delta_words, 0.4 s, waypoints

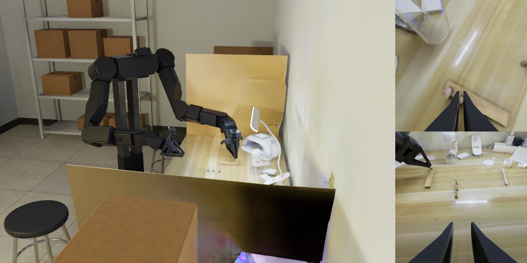R -78 707 1619, 89 42 -17, -20 1 -98, 23. L 193 752 1691, 22 82 -53, -94 2 -35, 5. Camera 797, 0 34 94, 100 0 0

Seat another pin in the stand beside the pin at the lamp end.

R right 0 tipaway 0 open 1 L left 5 down 17 away 4 tipaway 1 tipleft 1 open 13
